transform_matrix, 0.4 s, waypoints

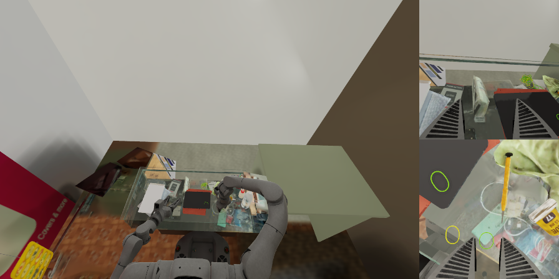R 426 -156 30, 1 -1 -100, 55 -84 1, 39. L 460 198 109, 81 -29 -51, -22 -96 20, 80. Camera -43 -56 1279, 69 0 -73, 2 -100 1
right matrix: 0.838 0.546 0.007 0.426 0.546 -0.838 -0.010 -0.156 0.000 0.012 -1.000 0.030; gripper: 0.039
left matrix: 0.543 -0.219 0.811 0.460 0.048 -0.956 -0.290 0.198 0.839 0.196 -0.508 0.109; gripper: 0.080

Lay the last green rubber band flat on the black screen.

right matrix: 0.832 0.555 -0.003 0.421 0.555 -0.832 0.000 -0.154 -0.002 -0.002 -1.000 0.014; gripper: 0.040
left matrix: 0.544 -0.219 0.810 0.460 0.047 -0.956 -0.291 0.198 0.838 0.196 -0.509 0.109
